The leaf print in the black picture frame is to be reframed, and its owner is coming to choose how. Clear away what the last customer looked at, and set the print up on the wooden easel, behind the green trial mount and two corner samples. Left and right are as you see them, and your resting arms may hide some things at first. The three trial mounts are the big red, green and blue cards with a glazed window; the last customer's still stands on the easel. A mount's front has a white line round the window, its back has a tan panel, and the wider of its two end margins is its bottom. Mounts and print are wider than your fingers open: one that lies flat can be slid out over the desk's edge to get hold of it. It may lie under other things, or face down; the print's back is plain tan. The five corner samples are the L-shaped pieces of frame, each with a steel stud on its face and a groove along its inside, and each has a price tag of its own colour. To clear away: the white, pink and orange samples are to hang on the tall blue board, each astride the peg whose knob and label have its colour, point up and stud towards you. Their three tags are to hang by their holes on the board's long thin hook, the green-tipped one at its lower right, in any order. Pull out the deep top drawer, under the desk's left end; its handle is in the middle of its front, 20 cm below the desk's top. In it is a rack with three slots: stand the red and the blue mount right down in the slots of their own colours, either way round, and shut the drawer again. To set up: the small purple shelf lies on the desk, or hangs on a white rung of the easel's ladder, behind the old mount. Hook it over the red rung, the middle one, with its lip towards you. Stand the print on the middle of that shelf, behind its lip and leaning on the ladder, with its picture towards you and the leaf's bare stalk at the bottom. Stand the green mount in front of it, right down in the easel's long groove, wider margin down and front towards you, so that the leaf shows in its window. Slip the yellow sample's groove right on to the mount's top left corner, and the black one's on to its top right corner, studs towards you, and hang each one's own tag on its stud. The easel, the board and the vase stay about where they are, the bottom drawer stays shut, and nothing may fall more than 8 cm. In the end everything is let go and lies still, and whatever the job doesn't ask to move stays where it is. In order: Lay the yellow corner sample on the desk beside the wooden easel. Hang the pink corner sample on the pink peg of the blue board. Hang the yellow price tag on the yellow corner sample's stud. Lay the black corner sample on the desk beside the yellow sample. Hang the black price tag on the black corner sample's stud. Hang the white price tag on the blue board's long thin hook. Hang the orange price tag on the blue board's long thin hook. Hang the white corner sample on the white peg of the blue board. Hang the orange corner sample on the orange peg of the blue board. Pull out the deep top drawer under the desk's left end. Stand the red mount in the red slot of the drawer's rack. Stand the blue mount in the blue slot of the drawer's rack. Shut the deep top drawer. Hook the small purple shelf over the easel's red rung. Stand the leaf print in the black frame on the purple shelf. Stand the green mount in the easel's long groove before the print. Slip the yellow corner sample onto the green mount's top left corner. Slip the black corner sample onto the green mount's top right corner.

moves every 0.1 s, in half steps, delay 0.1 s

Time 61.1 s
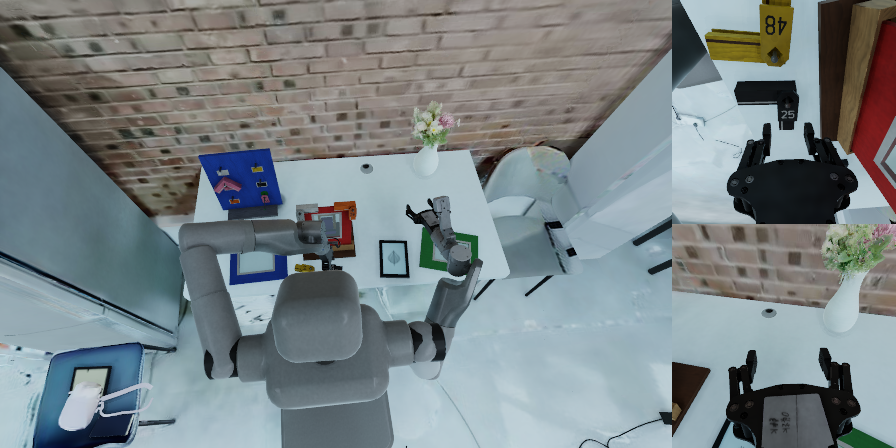C562 R567754406472528592596499529070e565779282 L491793367522598499506500600037e406701343

L483446536506458484500
L487442534507454482500
L486440528509448481500
L487438525509446481500e449512468
L487440519509444481500e463480471
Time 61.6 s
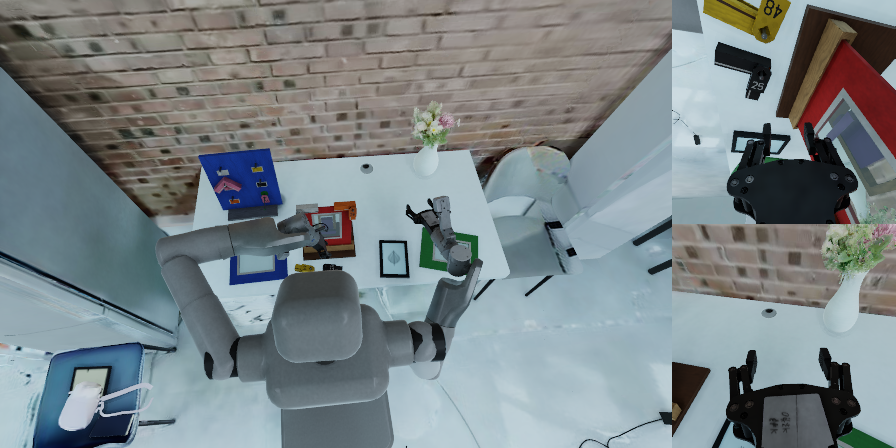C562 R567754406472528592596499529070e565779282 L488778375533593517462496592037e394703336

L480438524511444486500
L478440519511444491500
L481438517514442492500
L479442512512442492500
L475446507510444493500
